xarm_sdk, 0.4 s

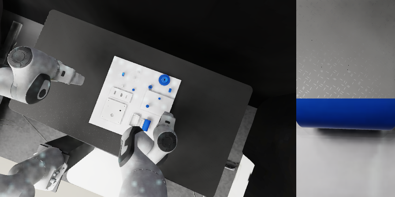R 354 -233 30, 0 1 -100, 100 2 0, 49. L 449 268 142, -1 -1 -100, 0 -100 1, 28. Camera 448 -132 910, 4 2 -100, 35 -94 0
right.set_servo_cartesian([354.3, -233.2, 30.2, -179.9, -0.6, 91.3])
right.set_gripper_position(537)
left.set_servo_cartesian([449.5, 267.6, 141.6, 179.7, 0.3, 0.2])
left.set_gripper_position(303)

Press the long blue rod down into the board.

right.set_servo_cartesian([353.2, -231.1, 28.6, -179.9, 0.0, 91.6])
right.set_gripper_position(66)
left.set_servo_cartesian([449.6, 267.6, 141.6, 179.7, 0.3, 0.1])
left.set_gripper_position(324)
